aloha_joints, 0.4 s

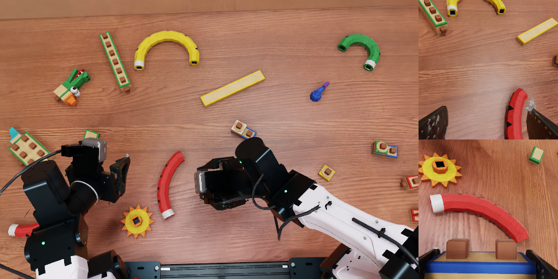R joints 42 79 33 3 -29 -47, 200 43 118, 15 79 -59, 95 6 31, 63. L joints 18 39 30 -34 32 12, 239 232 184, 76 -32 -57, -25 -95 20, 58. Camera 19 24 908, 34 1 -94, -2 -100 -1
[0.311, 0.675, 0.517, -0.586, 0.564, 0.205, 0.64, 0.740, 1.377, 0.574, 0.057, -0.514, -0.819, 0.68]

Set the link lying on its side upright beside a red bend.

[0.334, 0.911, 0.734, -0.797, 0.721, 0.380, 0.63, 0.762, 1.516, 0.572, 0.422, -0.531, -0.671, 0.23]
